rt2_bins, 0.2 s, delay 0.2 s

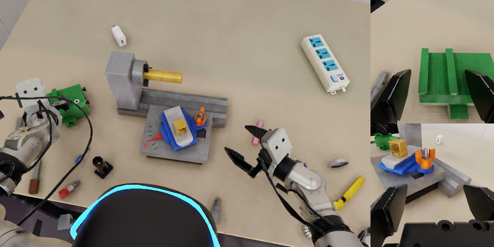R 349 -74 92, 44 87 -22, 89 -45 -1, 70. L 328 397 64, 65 51 -57, 62 -79 0, 67. Camera 46 -38 710, 44 13 -89, 28 -96 0

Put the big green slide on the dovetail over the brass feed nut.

0 128 128 128 128 128 128 37 127 128 128 128 129 129 172
